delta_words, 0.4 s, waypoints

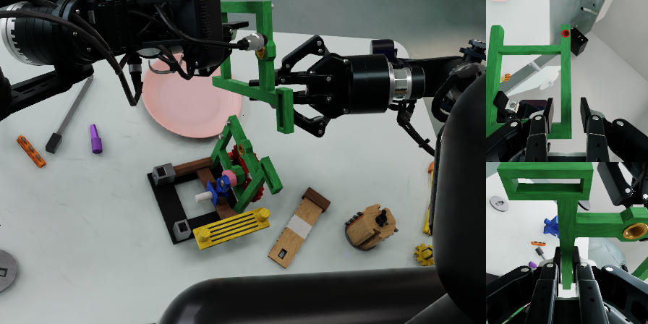R 172 546 407, -94 34 -1, -25 -68 69, 14. L 119 465 462, 66 39 63, -25 -69 68, 37. Camera 857, 23 85 47, 96 -27 0

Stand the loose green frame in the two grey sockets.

R right 0 close 14 L right 9 down 8 away 10 tipaway 0 open 1
